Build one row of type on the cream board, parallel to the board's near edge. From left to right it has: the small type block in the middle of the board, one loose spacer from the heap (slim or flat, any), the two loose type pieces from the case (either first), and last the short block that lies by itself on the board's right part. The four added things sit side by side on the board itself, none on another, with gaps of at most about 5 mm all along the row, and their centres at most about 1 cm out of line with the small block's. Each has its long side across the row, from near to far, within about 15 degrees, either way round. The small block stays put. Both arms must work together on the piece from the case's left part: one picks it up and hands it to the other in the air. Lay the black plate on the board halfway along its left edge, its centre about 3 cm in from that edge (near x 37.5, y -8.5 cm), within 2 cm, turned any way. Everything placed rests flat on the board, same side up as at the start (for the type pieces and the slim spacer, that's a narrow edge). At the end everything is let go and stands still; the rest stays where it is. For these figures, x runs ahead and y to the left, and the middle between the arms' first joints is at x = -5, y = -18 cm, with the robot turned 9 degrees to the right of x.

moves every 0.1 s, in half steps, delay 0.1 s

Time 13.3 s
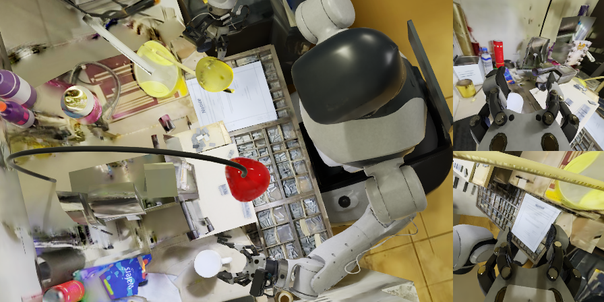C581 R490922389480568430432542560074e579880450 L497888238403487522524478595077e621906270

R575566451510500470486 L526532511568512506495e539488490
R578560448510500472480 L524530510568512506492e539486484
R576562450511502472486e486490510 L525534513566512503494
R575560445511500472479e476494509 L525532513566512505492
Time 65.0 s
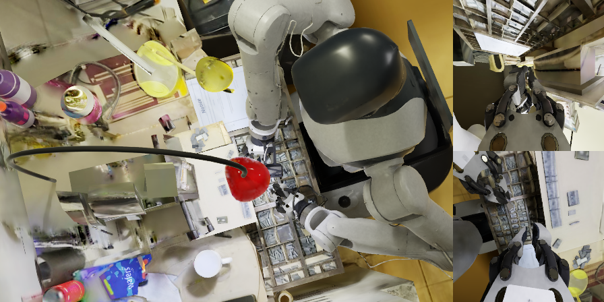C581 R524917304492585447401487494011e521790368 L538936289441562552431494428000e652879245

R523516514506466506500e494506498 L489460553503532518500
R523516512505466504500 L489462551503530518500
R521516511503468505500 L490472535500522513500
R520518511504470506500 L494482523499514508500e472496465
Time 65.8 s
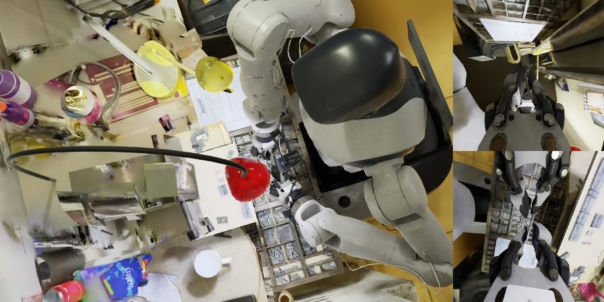C581 R533923309508587452415481451011e520793365 L535926303449552569415482451000e643881236

hold
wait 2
R502502494
R503506492
R504510489
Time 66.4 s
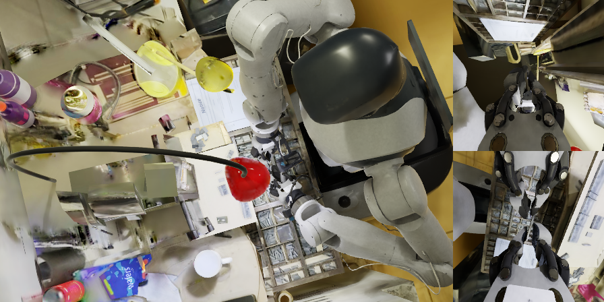C581 R533923308509587452415481450011e519793365 L535926303449552569415482451000e642881236

R504512489e480520502
R506510489498500499500e477520507
R505504491
R504504493
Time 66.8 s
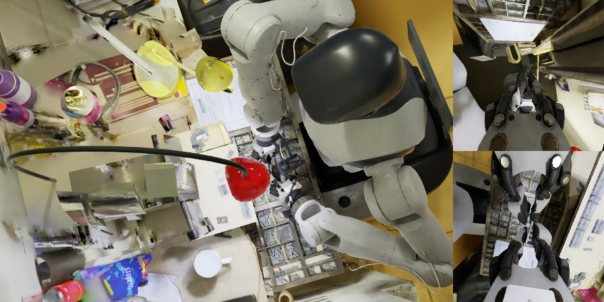C581 R533925306509587451415481451011e516796365 L535926303449552569415482451000e642881236

R503504491
R505504491
R504504495e487510506
R501502496e486510510
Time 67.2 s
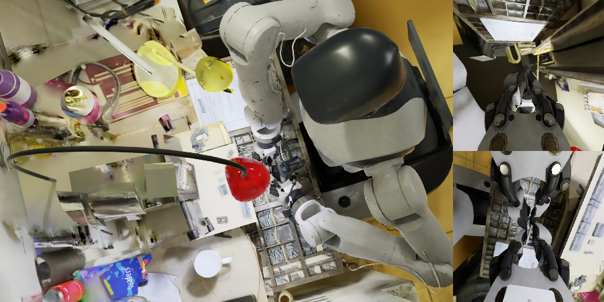C581 R534926305509587451415481451011e516797364 L535926303449552569415482451000e642881236

R502500494
R501500496
hold
R501500498499500497490
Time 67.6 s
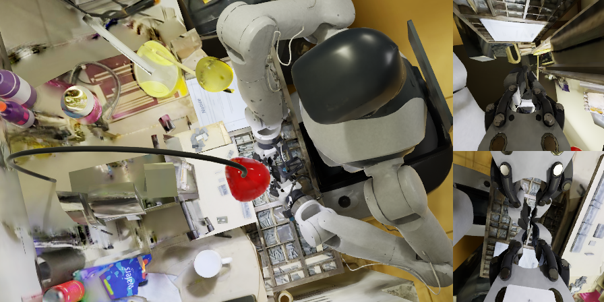C581 R534926304509587451415481451011e514799365 L535926303449552569415482451000e642881236

R501500498499500497490
hold
hold
hold
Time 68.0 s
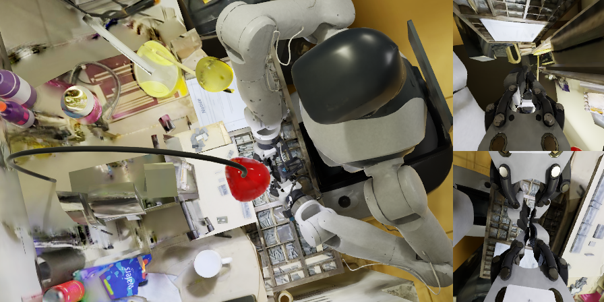C581 R534926304509587451415481451001e514799365 L535926303450552569415482451000e642881236

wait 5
L500500500500500500514
L500500500500500500510
L500500500500500500507
hold
hold
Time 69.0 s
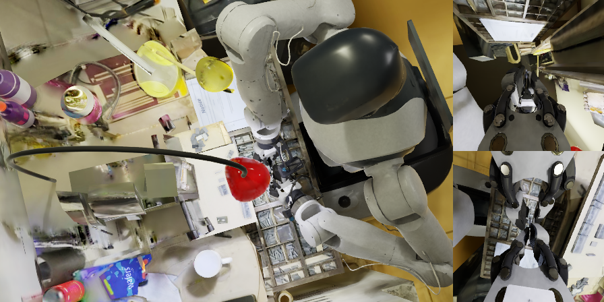C581 R534926304510587451415482451001e514799365 L535926303449552569415482451010e643881236

hold
L504500495
L508500490
R496494499500504500499 L513508473498496499500
R492492497500510500499 L519512462497492497500
R484484499501520498499 L522526448496484494500e528454486
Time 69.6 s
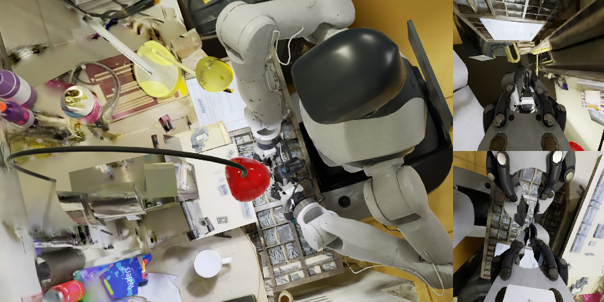C581 R534926304509586450414482453001e513799366 L536926300448551568416482450010e645878235

R479478499501528496499 L522536442494476492500e534456494
R472474497499534497499e484500541 L524548441493474489500
R472474497497536497499e479504544 L522548440493472489500
R478476497496536492499 L517536455495476490500
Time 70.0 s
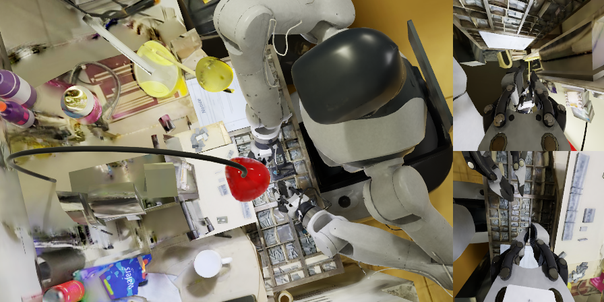C581 R528921303499586449406482472001e512798371 L540932289440556557424484437010e651871235

R477478499498536493499 L512526470496484492500
R477480499497536495499 L505514485499492497500
R477482499497536495499 L503508491
R479486499498536493499 L504506495
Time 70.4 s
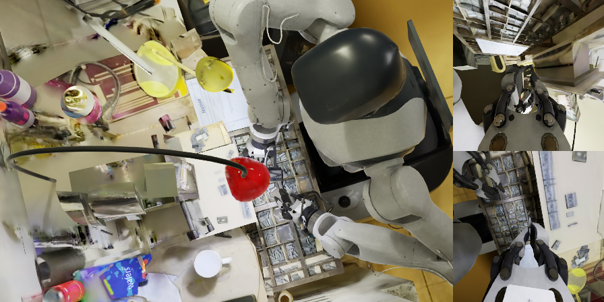C581 R523917302488585449401485499001e509799377 L541936284437559551430485430010e654869237

R477486499496536492499e475526530 L501504496
R477488499496534494499e473530529 L501504496
R479490499496536494499 L501504496
R479490499496536494499 L501504496
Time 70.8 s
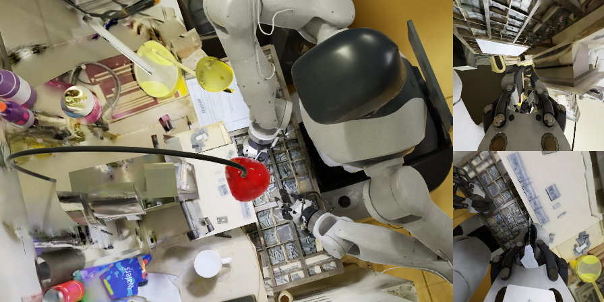C581 R517914302477585452404489525001e505803382 L542936284437559550430485430010e654869237

R479492499496536494499
R477494499496536494499
R479496499496536494499e492516497
R479498499496536494499e494514492
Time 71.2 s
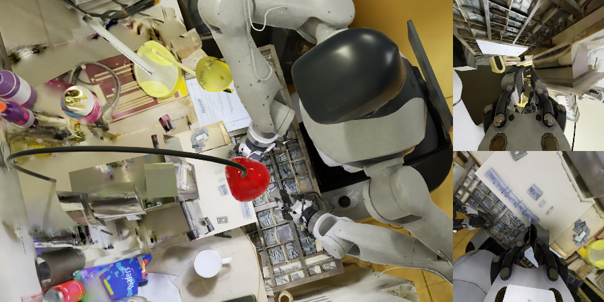C581 R511912303467584457414493551001e502809384 L542936284437559550430485430010e654869237

R479498499497534497499
R481502500495534496499
R481504500496536494499
R482506503496536494499e504498474
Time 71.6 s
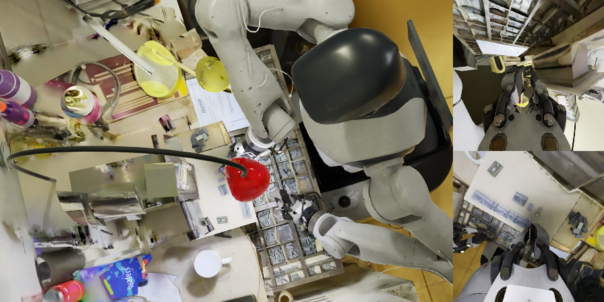C581 R507911303459583463428495569001e500814383 L542936284437559550430485430010e654869237

R479502499496534499499e508494469
R476504502498534499499
R477506501499536497499
R483510501499534497499e518480458
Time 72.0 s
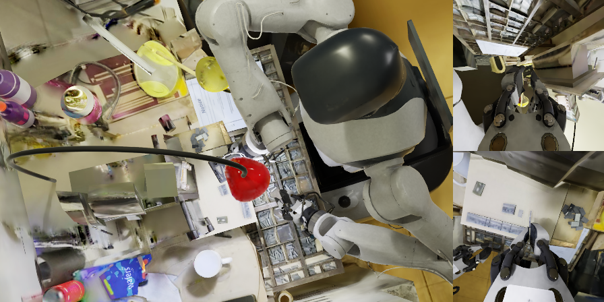C581 R501912304452583472449499586001e500815379 L542936284437559550430485430010e654869237

R484510499496532499499e527466450
R482504503499520504499
R487504502501514503499
R496504501502508501499e518480479
